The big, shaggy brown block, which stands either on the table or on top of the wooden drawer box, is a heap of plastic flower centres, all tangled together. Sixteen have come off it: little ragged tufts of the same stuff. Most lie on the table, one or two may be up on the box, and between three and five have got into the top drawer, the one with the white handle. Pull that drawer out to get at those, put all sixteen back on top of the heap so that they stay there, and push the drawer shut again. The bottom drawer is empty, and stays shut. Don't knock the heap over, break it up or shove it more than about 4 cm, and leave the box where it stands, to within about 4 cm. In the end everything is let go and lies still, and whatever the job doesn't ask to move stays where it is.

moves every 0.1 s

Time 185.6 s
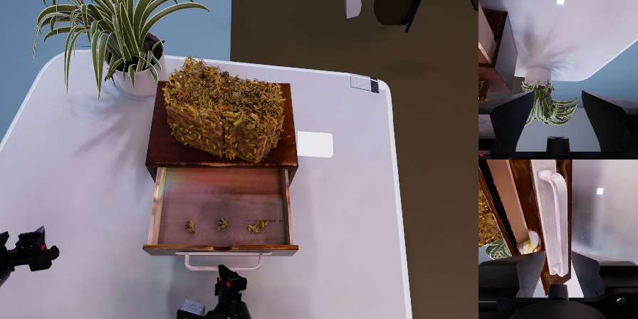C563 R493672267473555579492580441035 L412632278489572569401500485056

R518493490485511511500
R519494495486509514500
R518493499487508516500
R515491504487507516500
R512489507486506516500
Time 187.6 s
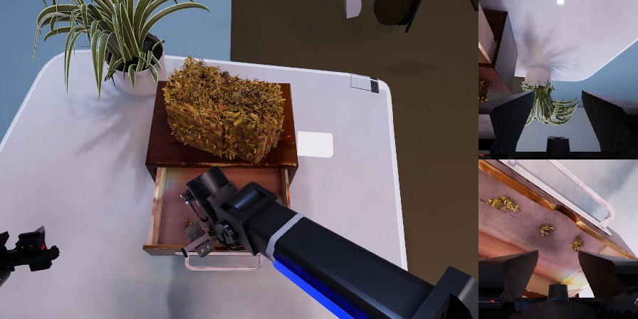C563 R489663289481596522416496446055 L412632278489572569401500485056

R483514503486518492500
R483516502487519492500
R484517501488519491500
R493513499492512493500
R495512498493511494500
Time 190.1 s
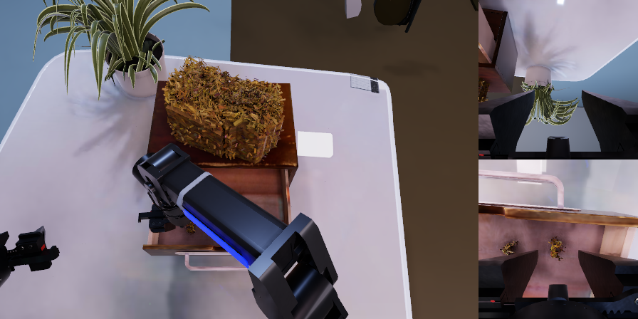C563 R474675291501600498400501493055 L412632278489572569401500485056

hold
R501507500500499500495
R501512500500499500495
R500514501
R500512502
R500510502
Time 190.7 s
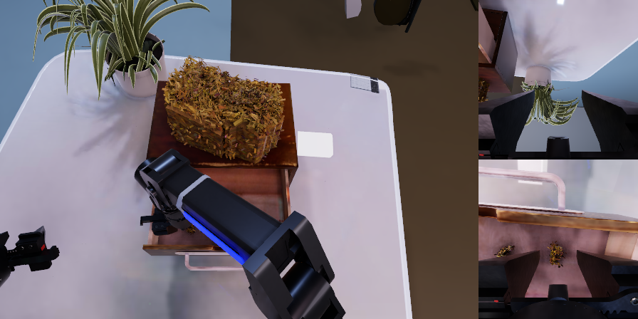C563 R475679290502600498400501492050 L412632278489572569401500485056

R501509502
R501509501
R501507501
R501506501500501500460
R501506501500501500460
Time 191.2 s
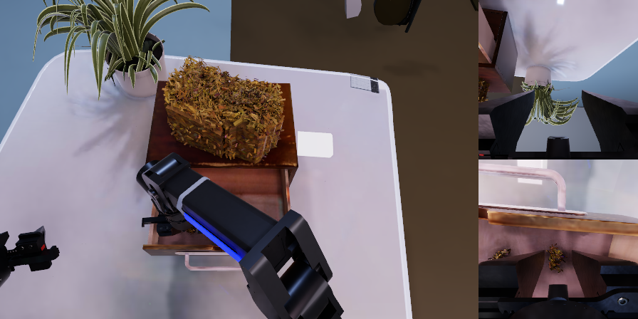C563 R475682291502600498400501492027 L412632278489572569401500485056

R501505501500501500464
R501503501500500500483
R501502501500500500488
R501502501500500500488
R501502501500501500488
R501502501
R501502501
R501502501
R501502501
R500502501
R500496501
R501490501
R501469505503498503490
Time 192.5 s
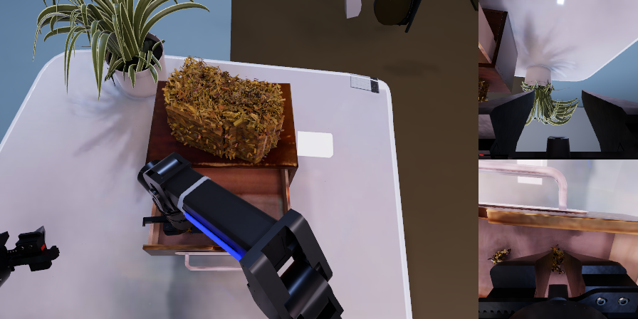C563 R475681291501600498400501492013 L412632278489572569401500485056

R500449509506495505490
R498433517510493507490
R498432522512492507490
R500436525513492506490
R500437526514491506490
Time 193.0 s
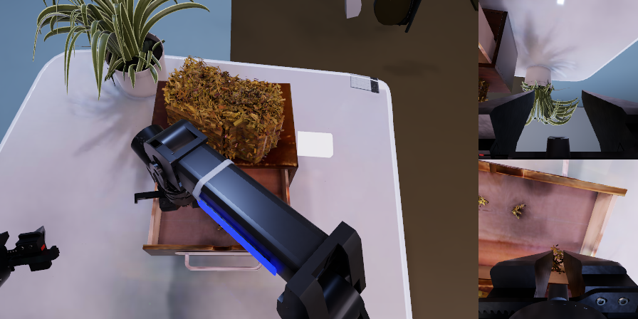C563 R474655301491599515402494482013 L412632278489572569401500485056

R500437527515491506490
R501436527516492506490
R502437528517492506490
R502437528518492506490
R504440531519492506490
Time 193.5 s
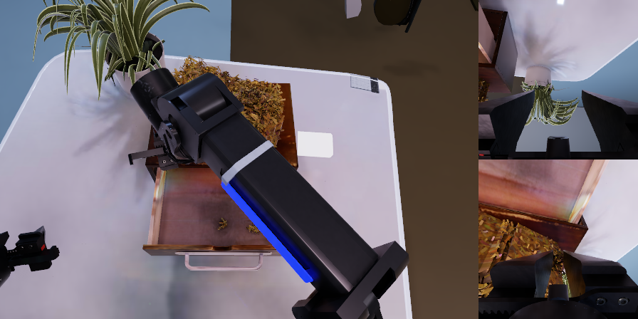C563 R475629316480590538405492469013 L412632278489572569401500485056

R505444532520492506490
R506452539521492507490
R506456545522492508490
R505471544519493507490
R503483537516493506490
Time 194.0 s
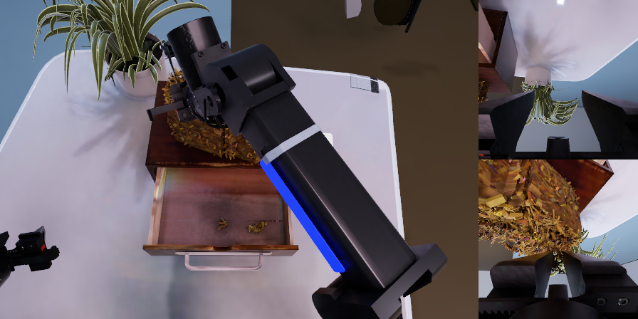C563 R481615337471574560408497460013 L412632278489572569401500485056

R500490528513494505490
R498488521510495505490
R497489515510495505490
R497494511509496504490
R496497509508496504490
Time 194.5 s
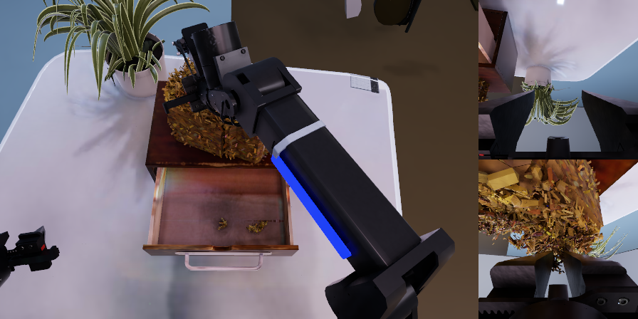C563 R483618346467566567410500456013 L412632278489572569401500485056

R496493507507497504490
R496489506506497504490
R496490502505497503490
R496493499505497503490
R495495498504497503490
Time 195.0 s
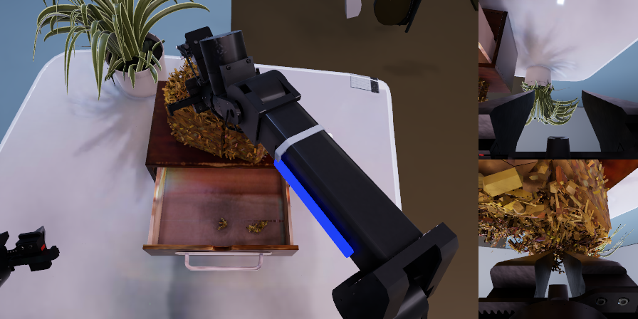C563 R483621348465562570411501455013 L412632278489572569401500485056

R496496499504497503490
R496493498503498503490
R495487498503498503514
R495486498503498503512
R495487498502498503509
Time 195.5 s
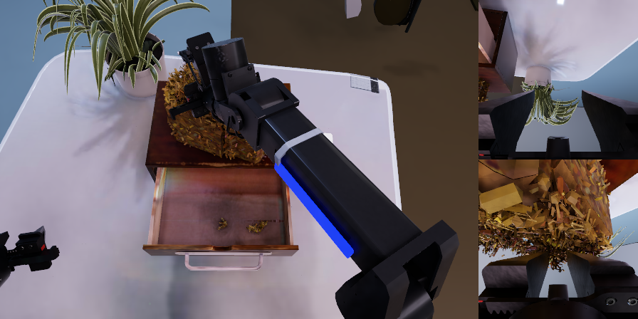C563 R483622348464561571411501454024 L412632278489572569401500485056

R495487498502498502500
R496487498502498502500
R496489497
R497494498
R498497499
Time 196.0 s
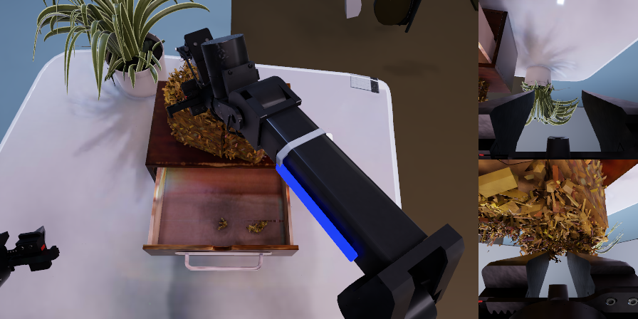C563 R482620348462559571412500453024 L412632278489572569401500485056

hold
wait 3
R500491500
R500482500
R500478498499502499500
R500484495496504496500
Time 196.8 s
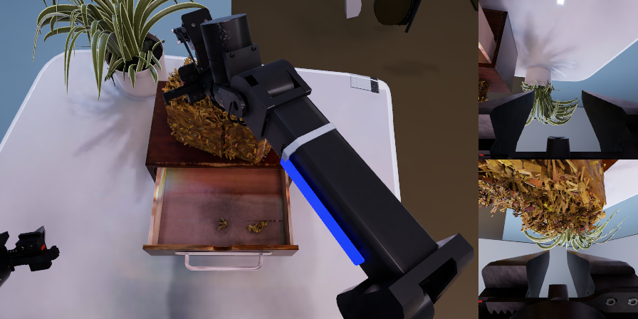C563 R482609348461556573412501453024 L412632278489572569401500485056

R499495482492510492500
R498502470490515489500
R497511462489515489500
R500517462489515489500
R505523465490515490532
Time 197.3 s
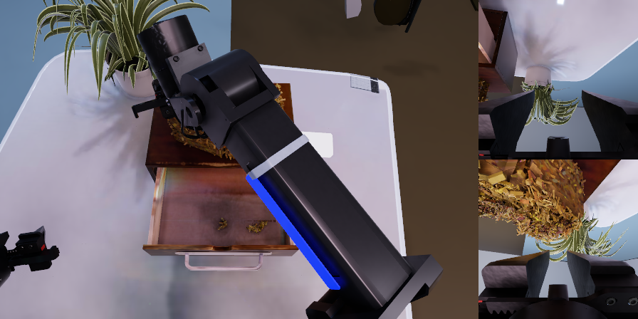C563 R478607333482569570405508469030 L412632278489572569401500485056

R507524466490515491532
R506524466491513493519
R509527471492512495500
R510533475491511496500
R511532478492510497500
